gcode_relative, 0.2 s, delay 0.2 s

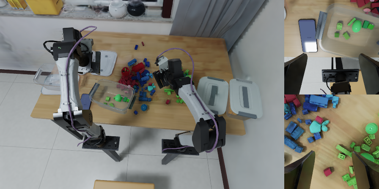R 345 -112 187, 69 36 -63, 56 -81 16, 62. L 281 270 310, 50 -2 -87, -2 -100 1, 86. Camera -197 -21 930, 50 3 -87, 6 -100 0

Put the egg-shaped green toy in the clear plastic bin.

T1 G91 G1 X14.2 Y-41.8 Z-26.2 A-0.4 B4.9 C-6.6 S61.6
T2 G91 G1 X0.0 Y0.0 Z0.0 A0.0 B0.0 C0.0 S87.0
